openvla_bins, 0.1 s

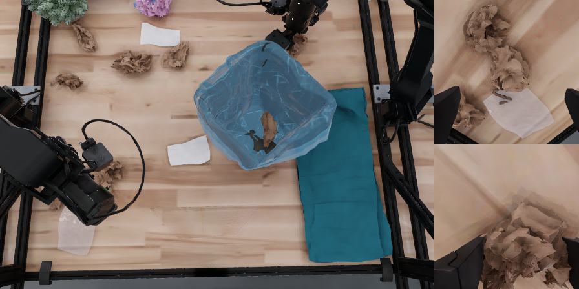R 195 -278 957, 0 25 97, 68 -71 18, 51. L -265 85 746, -2 24 97, 66 73 -17, 79. Camera 875, 1 -24 -97

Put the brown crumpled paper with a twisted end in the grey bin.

128 127 122 128 128 128 32 127 130 134 127 127 127 255
